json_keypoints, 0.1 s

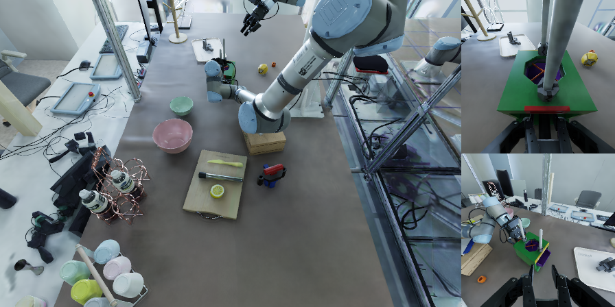R 340 -287 291, 63 33 -71, 46 -89 -1, 42. L 476 -90 72, -9 -63 -77, -99 13 1, 42. Camera 397 1114 1000, 1 -59 -81, -100 -2 1
{"right": {"points": [264.9, -326.7, 375.6, 325.9, -259.8, 291.0, 354.4, -314.5, 290.7]}, "left": {"points": [486.6, -14.7, 165.4, 445.6, -85.9, 72.6, 507.2, -93.9, 72.3]}}

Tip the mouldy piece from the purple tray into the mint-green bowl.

{"right": {"points": [264.9, -326.7, 375.7, 325.7, -259.5, 291.2, 354.4, -314.8, 290.9]}, "left": {"points": [485.1, -23.3, 155.8, 444.2, -94.7, 63.2, 505.6, -102.6, 62.9]}}
